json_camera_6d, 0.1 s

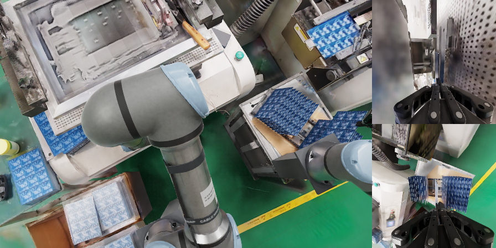R 679 -1 945, -36 8 93, 74 64 23, 2. L -204 -232 863, -55 -74 39, 11 39 91, 2. Camera 858, 0 -19 -98
{"right": {"position": [0.679, -0.001, 0.945], "rotation": [0.574, -0.768, 0.285, 0.738, 0.636, 0.228], "gripper": 0.002}, "left": {"position": [-0.204, -0.232, 0.863], "rotation": [0.829, -0.544, 0.131, 0.113, 0.393, 0.913], "gripper": 0.002}}

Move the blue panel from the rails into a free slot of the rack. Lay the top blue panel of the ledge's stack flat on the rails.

{"right": {"position": [0.679, 0.005, 0.951], "rotation": [0.580, -0.761, 0.292, 0.734, 0.643, 0.217], "gripper": 0.000}, "left": {"position": [-0.207, -0.250, 0.872], "rotation": [0.837, -0.532, 0.128, 0.115, 0.399, 0.910], "gripper": 0.000}}
